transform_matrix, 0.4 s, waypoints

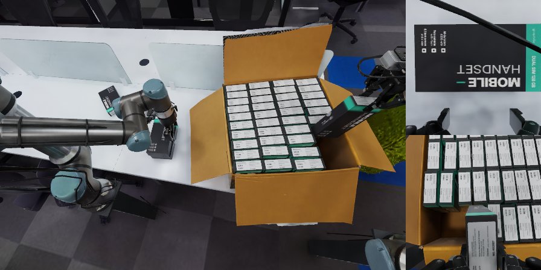R 390 -361 375, -5 19 -98, 98 20 -1, 41. L 341 319 108, 0 0 -100, 99 11 0, 82. Camera -62 20 879, 46 18 -87, 19 -98 -10
right matrix: -0.197 0.979 -0.046 0.390 0.961 0.202 0.187 -0.361 0.192 -0.008 -0.981 0.375; gripper: 0.041
left matrix: -0.111 0.994 -0.001 0.341 0.994 0.111 0.003 0.319 0.003 -0.001 -1.000 0.108; gripper: 0.082

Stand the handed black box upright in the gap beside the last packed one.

right matrix: -0.200 0.980 -0.014 0.384 0.979 0.200 0.037 -0.326 0.039 -0.006 -0.999 0.302; gripper: 0.001
left matrix: -0.110 0.994 -0.001 0.341 0.994 0.110 0.003 0.319 0.004 0.000 -1.000 0.108
